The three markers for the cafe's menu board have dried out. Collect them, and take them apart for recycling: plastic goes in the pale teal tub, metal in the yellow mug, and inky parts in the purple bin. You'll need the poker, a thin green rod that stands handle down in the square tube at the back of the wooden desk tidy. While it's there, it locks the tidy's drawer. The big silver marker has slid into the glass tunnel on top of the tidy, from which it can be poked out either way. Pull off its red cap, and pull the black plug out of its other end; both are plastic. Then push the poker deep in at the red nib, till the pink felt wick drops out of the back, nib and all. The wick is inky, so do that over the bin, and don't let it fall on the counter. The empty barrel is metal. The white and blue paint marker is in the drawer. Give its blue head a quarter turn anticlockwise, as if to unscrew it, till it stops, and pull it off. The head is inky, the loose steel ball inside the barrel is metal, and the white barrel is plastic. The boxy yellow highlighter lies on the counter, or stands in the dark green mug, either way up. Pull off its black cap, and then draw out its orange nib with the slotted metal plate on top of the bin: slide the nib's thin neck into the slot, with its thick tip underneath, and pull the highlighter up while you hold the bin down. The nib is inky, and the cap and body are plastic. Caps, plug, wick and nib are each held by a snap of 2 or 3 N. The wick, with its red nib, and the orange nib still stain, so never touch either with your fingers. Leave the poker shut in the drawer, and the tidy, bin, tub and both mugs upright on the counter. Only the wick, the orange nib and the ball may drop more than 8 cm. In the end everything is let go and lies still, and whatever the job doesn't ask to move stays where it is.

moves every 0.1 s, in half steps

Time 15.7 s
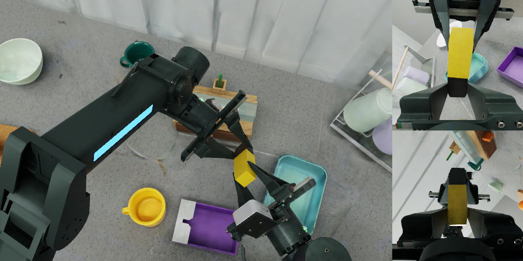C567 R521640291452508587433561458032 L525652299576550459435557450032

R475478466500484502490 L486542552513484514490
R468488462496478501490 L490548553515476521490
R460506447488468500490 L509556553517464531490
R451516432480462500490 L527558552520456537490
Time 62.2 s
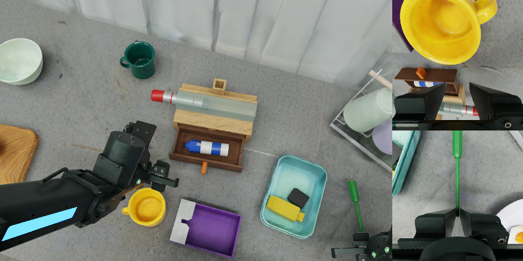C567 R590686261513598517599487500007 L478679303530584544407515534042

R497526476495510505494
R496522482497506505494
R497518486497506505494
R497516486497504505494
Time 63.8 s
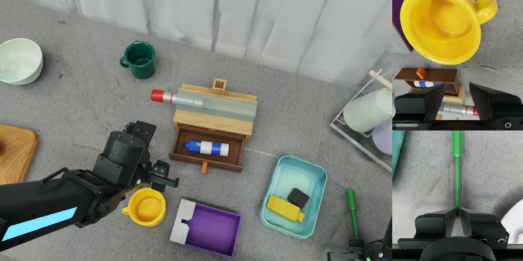C567 R589693259511598515599489496007 L478679303530584544407515534042

hold
hold
R500500498500500500520 L504500501498494498500
R500500498500500500520 L507500505496486499500
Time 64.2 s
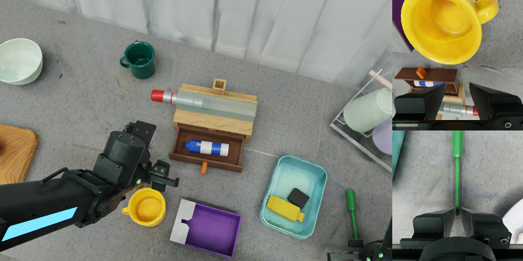C567 R589693258511598515599490496017 L478679303530584545407516533042

R500494498500500500515 L512500508491474496500
R500488500 L512502510485464497500
R495462503502496498500 L512504508483456495500
R488442502504492497500 L510504508481454496500
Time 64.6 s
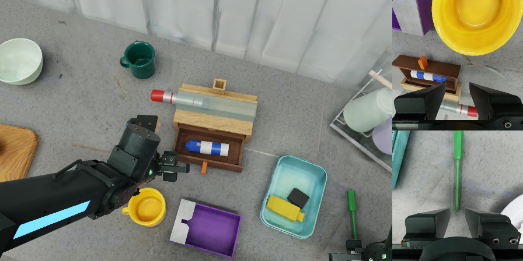C567 R589688258511598516599489496025 L482678306525586544403521513042

R477440515507480496500 L510504508481454496500
R468452521509470496500 L510502508481454498500
R459466531514460497500 L511500506481454498500
R459472537515458495500 L509502506481452498500
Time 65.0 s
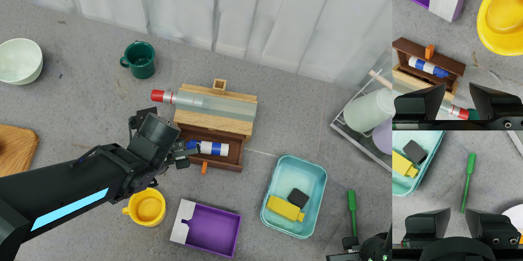C567 R583680262509597524598487514025 L486676308517590541404525485042

R459478541517456494500 L507502507481452498500
R460478545519456494500 L507502505481452498500
R462480545519456494500 L507502505482454500500
R460482545519454492500 L507502505482454500500
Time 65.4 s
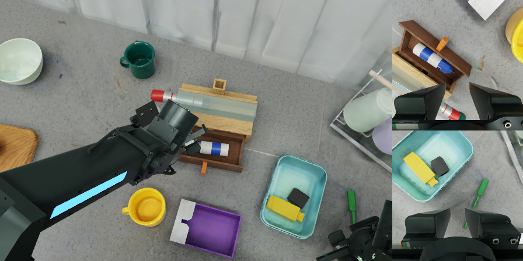C567 R575677269504594535591483537025 L490675310510593535413525457042

R460484545519454492500 L505504503482454500500
R460484545521456492500 L507506503482454500500
R460486545521456492522 L507508503480454500500
R460488545521456492522 L507508503480454500500
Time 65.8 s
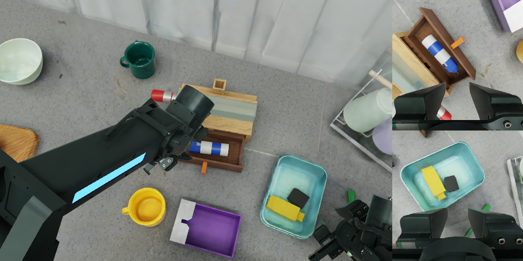C567 R567674276496589545577475558040 L493675313505596527428522434042

R458492545521454494513 L506510501480454500500
R459492547521454494500 L508512498480454500500
R459490549521454494500 L508516498480454500500
R459490547521456492500 L508516498479454498500
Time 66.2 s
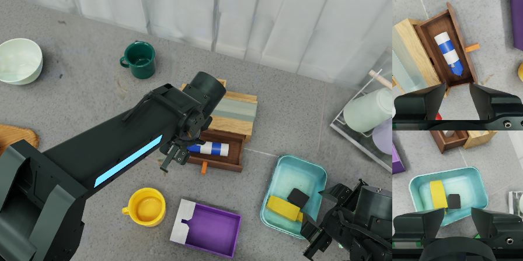C567 R559674282485585551559466574047 L497675315502598518450517415042

R461490547523456491500 L506520499479454498500
R459490547523456491500 L506522499480454500500
R459488547523454493500 L505526497480456500500
R460488545521456494500 L503526495480460502500
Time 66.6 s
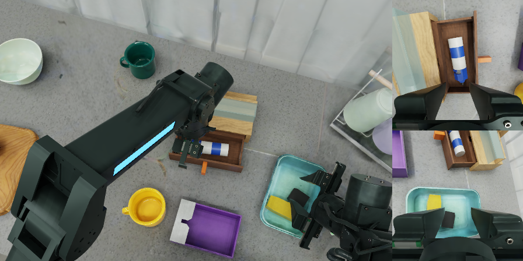C567 R552673289473580554537457582047 L501678318502600509474510404042

R474490532515470495500 L496520493484472503500
R477492527515476495500 L492516489489484504500
R479494525513476495500 L492512489491490504500
R477492527513476495500 L492512491493492506500
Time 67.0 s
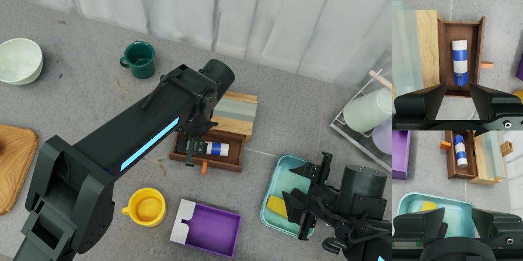C567 R548672293466577554523451584047 L502679318503600505483506402042

R481492524513480495500 L492512489493492506500
R487494515509486496500 L490512490495494505500
R489494515507488496500 L490510490495496505500
R490492518509488496500 L490510492495498505500
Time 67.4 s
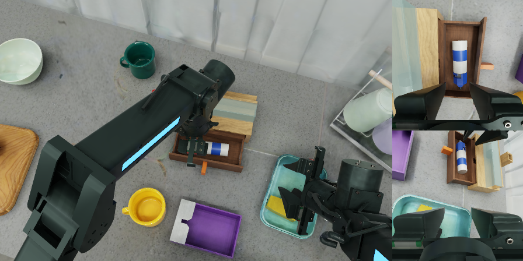C567 R545672295463575554516448584047 L502680318502600504485505401042

R488494519509486496500 L490508492495498505500
R487496517510486498500 L493508493497498505500
R491496514508490498500 L493504495
R494496511506492499500 L496502499
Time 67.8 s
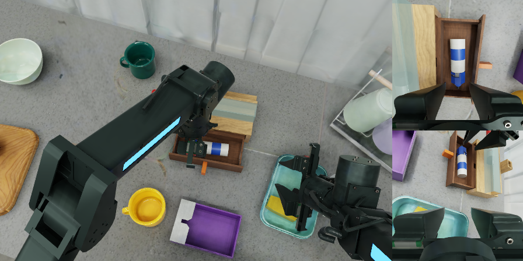C567 R543671297460574554510446583047 L501680317501600503486503401042

R496494511505494497500
R498496509506496499500
R498498509
R498498509
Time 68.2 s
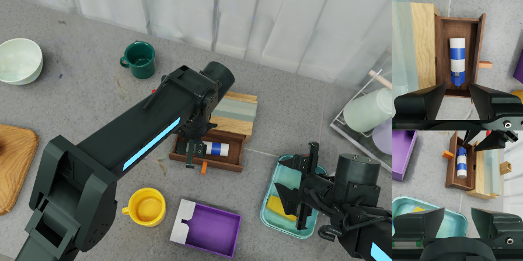C567 R543671297459574553509445583047 L501681317500600503486503401042

R500498508
R499496506
R499498504
hold
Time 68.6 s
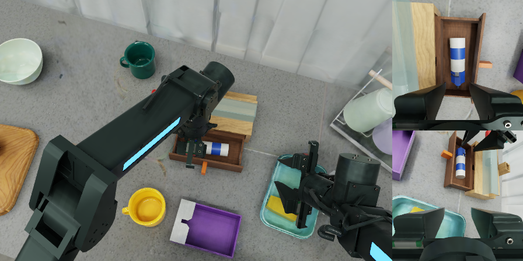C567 R543671298459573554509444582047 L501681317500600503486503401042

hold
hold
hold
R492496500504496499500 L500508500
R485492499510492498500 L500516500
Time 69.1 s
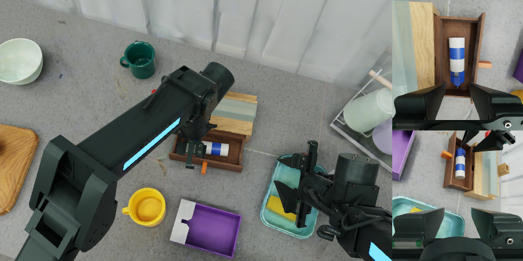C567 R542671298458572555507442581047 L500681317500600503486502401042

R473484497522484496500 L501532504
R465476497529478494500 L501542504
R461472500535472493500 L501548504
R461472498537472492500 L501544506
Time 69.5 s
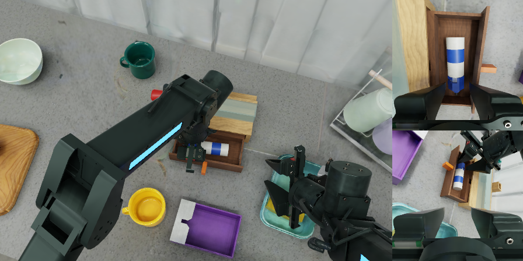C567 R536668297452564560494430571047 L500688316499600502486502401042

R463474497538472494500 L502532508
R463474497538472494500 L501522506
R465476497540472494500 L501510504500502498460
R464482495537472492500 L500506502500502498460
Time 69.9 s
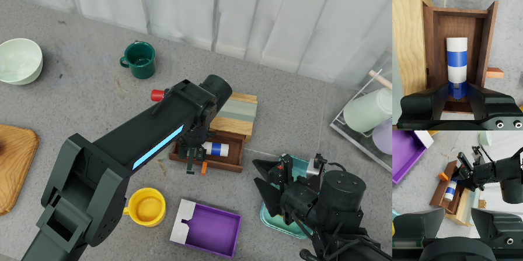C567 R529664296444552564481416551047 L501692317500600503486502401030

R464484495537470492500 L500502502500502498471
R464484495537470492500 L501502504500500498471
R466488493537470492500 L500490502500500498471
R463488491538472494500 L502478502
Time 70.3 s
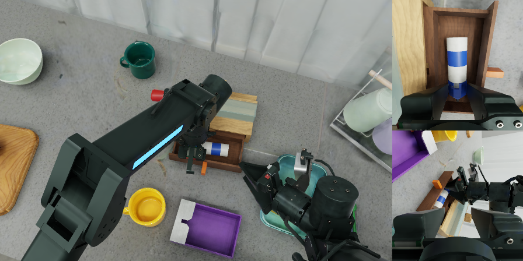C567 R522663295434541563470409528047 L500692317500600502486502401030

R463490491540472494500 L502452498
R462490492540470494500 L500428500
R462490492539470492500 L487420495510506498490
R460490494537470492500 L471430488515512501490
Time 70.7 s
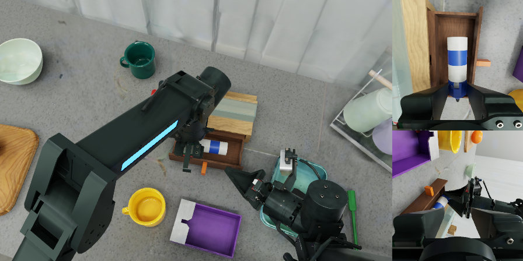C567 R515662294424530558464407501047 L498681314499600503484503401030

R460492494536474495500 L452446483523518503490
R462494494534476495500 L444458487529520504490
R470494494528480496500 L454468493527518503490
R469494496528480496500 L454468497529518502490
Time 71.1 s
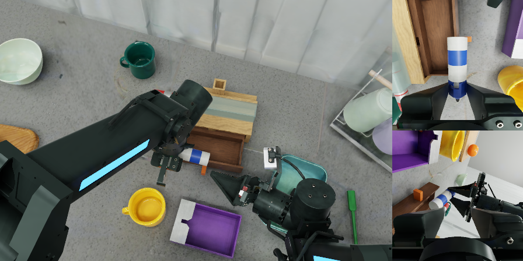C567 R509662293417522551463410479047 L487676309496599516473514405030

R464498495527480494500 L447466492531520502490
R466498495524480495500 L454466495529520502490
R464498495525480495500 L454464497531520502490
R462500496528480496500 L450462494533522503490
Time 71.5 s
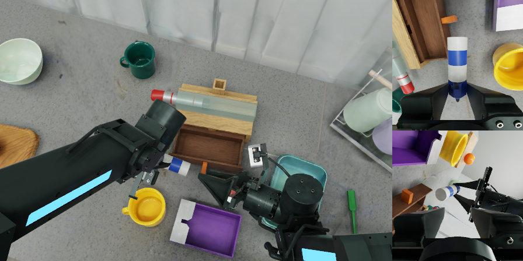C567 R502662293412517544464415461047 L476672304496595530461526412030

R462502494524482497500 L454464495529518502490
R460502494526480497500 L455462499529520502490
R456502497527480494500 L450462494531520504490
R460502494524480495500 L456464495527518505490
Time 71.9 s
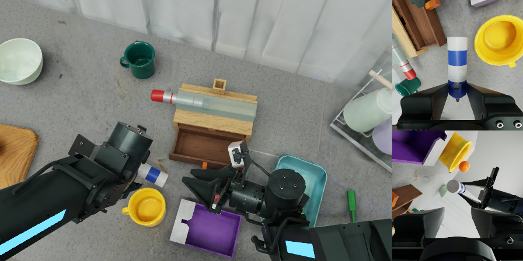C567 R494662292407513536467424444047 L466668300498590543451537421030

R458502494522482496500 L472470504523514501490
R462506496520484496500 L483474508518510500490
R462508494518484496500 L489476506516508499490
R468506494514486497500 L491478508514508499490
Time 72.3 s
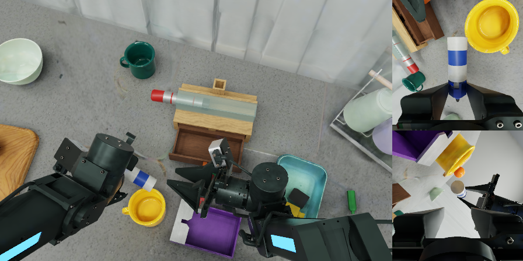C567 R487663292405512528472432432047 L461666298499587549446541427030

R483504495508492498500 L496480511512506500490
R487504497506494499500 L502484512510502498490
R487504497506494499500 L505484513507502496490
R483504497506492499500 L505484513507500496490
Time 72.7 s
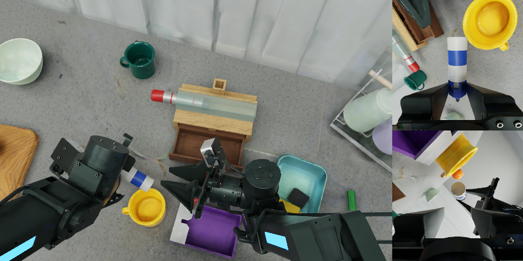C567 R484663292404511525474436428047 L460665298499586551445542428030

R483504495506492499500 L506486511507502496490
R485504495506494499500 L506486511507502496490
R487504495504494499500 L504490509
R491504496 L503494504
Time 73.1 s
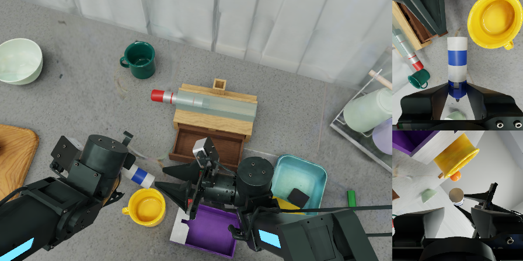C567 R481663292403511522476439424047 L461664300501585553445545429030

R495504497 L502496502
R499504496
R499502496
hold
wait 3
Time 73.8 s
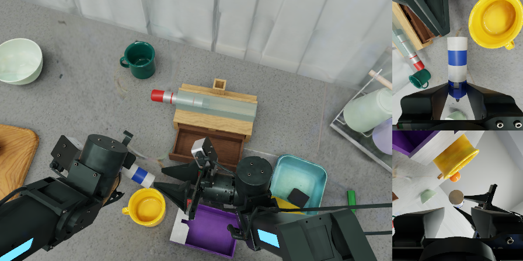C567 R481664292403511521477439424047 L461664300501584554445545430030

hold
R494506499
R485510499502502500500
R470512502
R461510508
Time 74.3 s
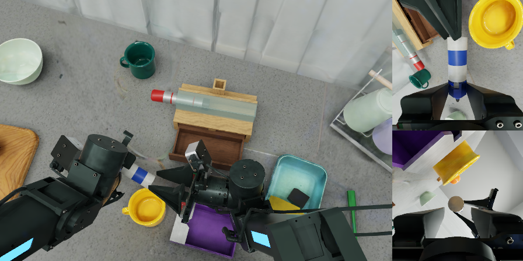C567 R477666291403511520477439424047 L461664300501584554445545430030

R458508513
R460504514
R476500513
R488498511
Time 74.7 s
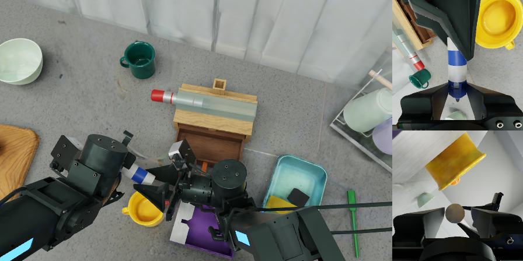C567 R471667292403511520477440423047 L461664300501584554445545430030

R498500509498504498460
R500500508498504498460
R501500506500504500466
R501498506500504500470
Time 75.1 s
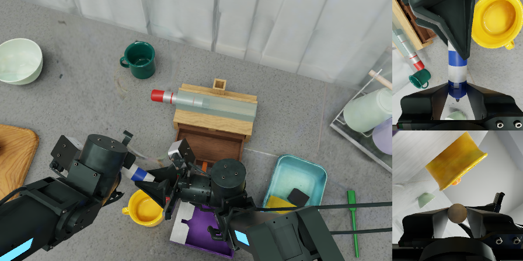C567 R470667292403512521476440424030 L461664300501584554445545430030

R501498506500504500470
R501498506500504500470
R501498504
R501498504
R501500504509504494490 L500500500495498503490
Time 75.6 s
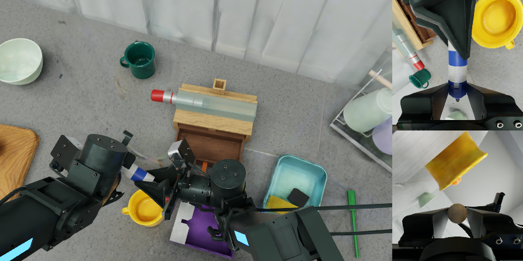C567 R470667292403512522476440424030 L461663300501585553445545430030

R501500504516506490490 L500500500489496506490
R501502504527510484490 L498504498476492513490
R500506502534512479490 L497506495467488519490
R500504500538512478490 L494506491462484522490
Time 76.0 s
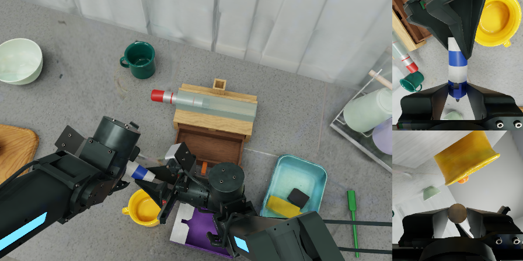C567 R471667294407517532464456418030 L461663301492591541444530422030

R500504498538510478490 L494506489462484522490
R497506496538508478490 L493506487462484522490
R497504496540508475490 L491504487462484522490
R497504495538508476490 L491504487460486525490
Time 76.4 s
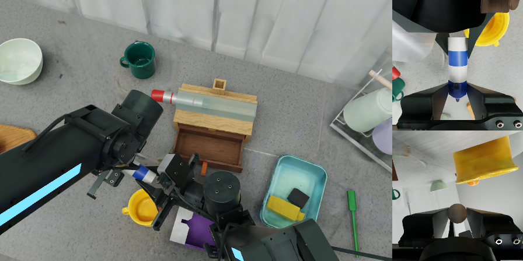C567 R472667295413521544452483414030 L461663301477596518449504414030

R497504495538508478490 L491504487460486525490
R494504493538506478490 L491502486460486525490
R494502491538506478490 L491502486460486525490
R492502489529502482490 L490502484464488522490
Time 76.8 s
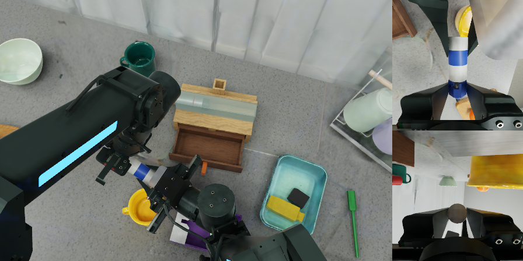C567 R473667296420521556444509417030 L461663300464593494456478413030

R491502487520498488490 L489502484469488519490
R489500486509494494490 L489500486480492514490
R489502486507492494490 L487498484490496510490
R491508486503492495490 L481496488496498509490
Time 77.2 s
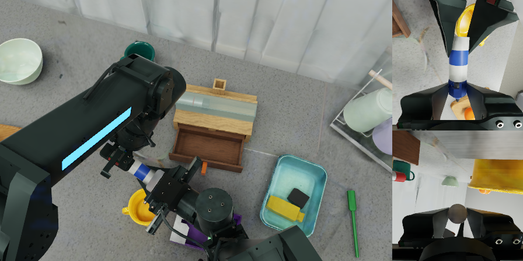C567 R473668296422522558443514419030 L462664300461591486460469414030

R495512485499494496490 L478494492498500511490
R497516484497494495490 L475490497500500512490
R501520485495494495490 L469488500503500514490
R507520482495494497490 L466488503502502512490
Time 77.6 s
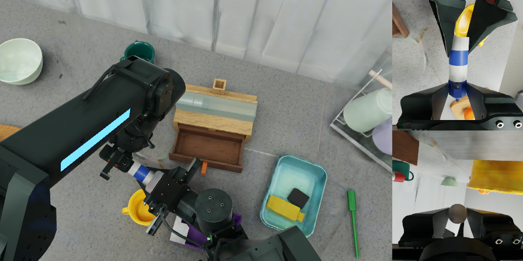C567 R473668295421522558444514418030 L461664300461591486460469414030

R512518479493494497490 L463488508502502510490
R514518481494494499490 L461488510504500509490
R512516479494492499490 L458486515504500511490
R511508483496492501490 L469490508501500506490
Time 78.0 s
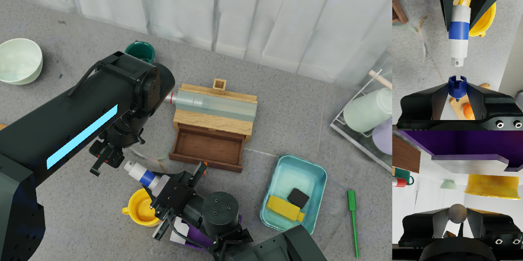C567 R476670293421524556445512417030 L457662302460591488461471412030

R505496487501492504490 L487496497
R502494491503496504490 L491498494
R499492494 L492500491
R497494495 L494500491
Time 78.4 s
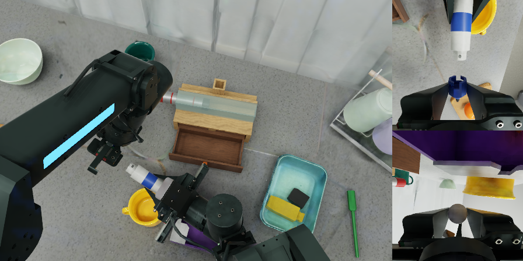C567 R477670292420523556446512417030 L456662303460591489460472413030

R497496496 L494500489
R495496497 L494500489
R495496497 L494500491
R497496496 L497500495
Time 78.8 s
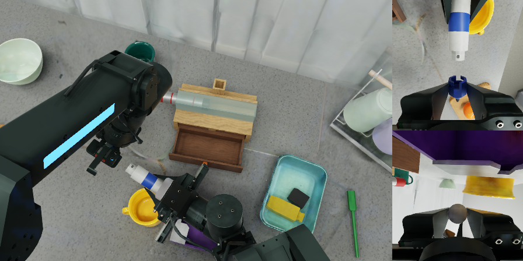C567 R476670292420523555446512417030 L456662302459591488461470413030

R497498496 L497500496
hold
hold
hold
R511500485498494498490
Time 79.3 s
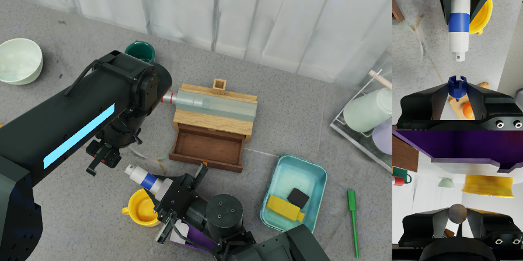C567 R476670291419523554447512416030 L456662302459590487461470413030

R525500470498488498490
R540502455495482497490
R548506445495478497490
R546510444495478497490
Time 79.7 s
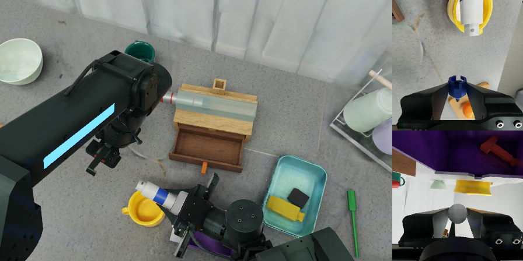C567 R484671283414525545456510411030 L455661302459590487461470413030

R541522449494480491490
R537530454493482485490
R524518468488488474490
R513502483485494464490
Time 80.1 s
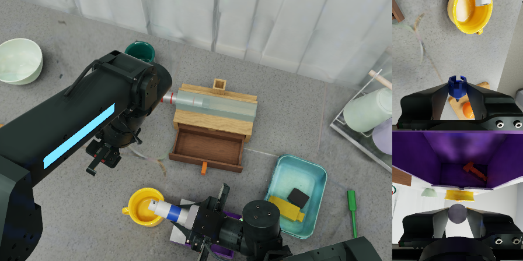C567 R489673276414537535466509406030 L455661302459590487461470413030

R505492493485498458490
R507498493482500455490
R506500491481500455490
R507496493481500455490
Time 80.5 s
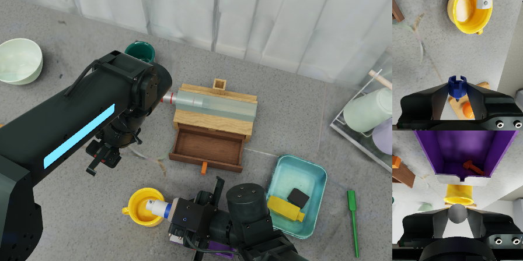C567 R489671276426560530469509405030 L455662302459590487461470413030

R505494493481502455490
R505494493481502455490
R503494493481502455490
R505492493482502455490
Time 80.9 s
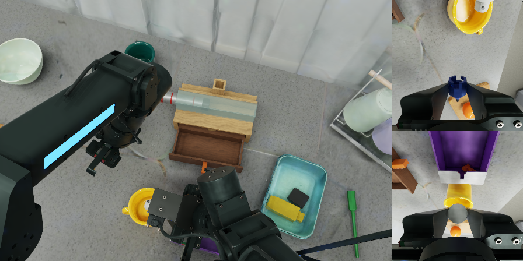C567 R488668276445580523471508405030 L455662302459590487461470413030

R505492493483500459490
R505494493484500462490
R509500492487502474490
R508502490490502484490
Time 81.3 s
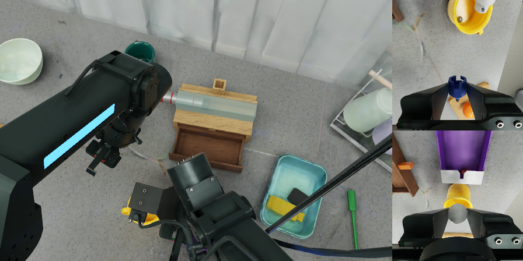C567 R488666276461590518473507404030 L455662302459590487461470413030

R509504494494502491490
R505502497
R508494498 L502494491499498496490
R510484500 L503490485500498492490
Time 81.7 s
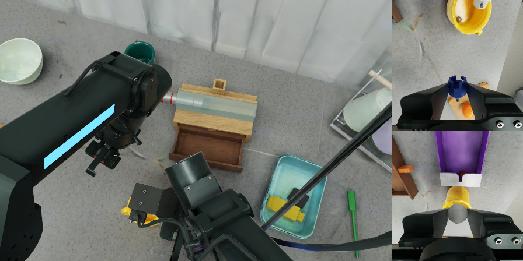C567 R489667275463592516473506404030 L455662300459590486461469413030

R536480507504504497490 L524480467500492482490
R558478515507506496490 L546472458501488475490
R556484513507504494490 L547478462499488478490
R560494514507504494490 L558488464500490480490
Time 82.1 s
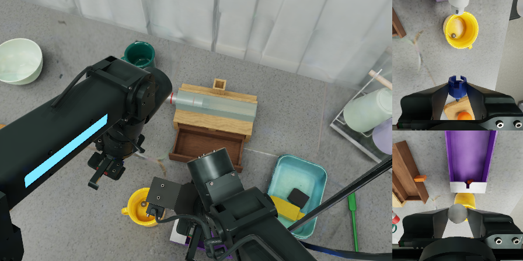C567 R498663277466592520470510405030 L461658294470594484462472412030

R566498513507504494490 L566496462500490482490
R579500516509506494490 L575496460500490480490
R558498515507504496490 L558496472501492485490
R553496511507502496490 L554500475501492485490
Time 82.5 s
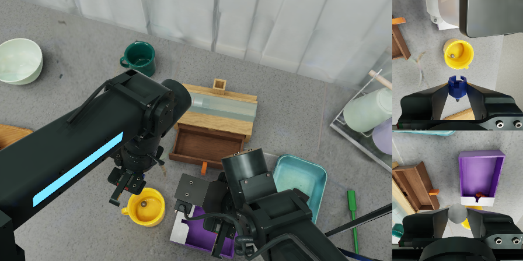C567 R510664280469592525467514407030 L472658287478596482464475410030

R562496514507504496490 L563504471501490485490
R577496517509506494490 L579506465501490484490
R555496511507502496490 L560502473499492486490
R553496511507502496490 L554510475500492488490
